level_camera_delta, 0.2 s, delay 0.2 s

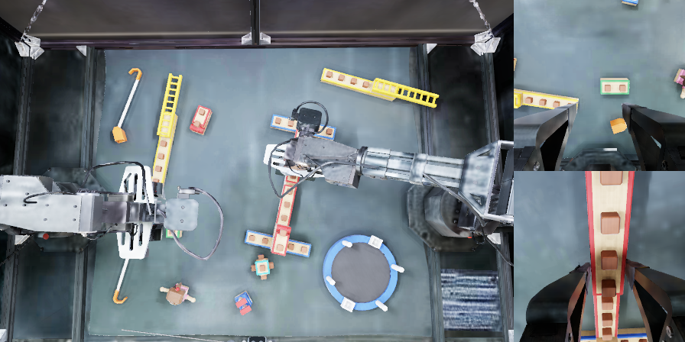R 83 805 96, 1 100 0, 98 -1 -22, 30. L -189 649 -3, 17 99 0, -1 1 -100, 43. Camera 853, -1 99 11, 100 1 0

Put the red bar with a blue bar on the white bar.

R503507498500499499470 L500500500500500500501
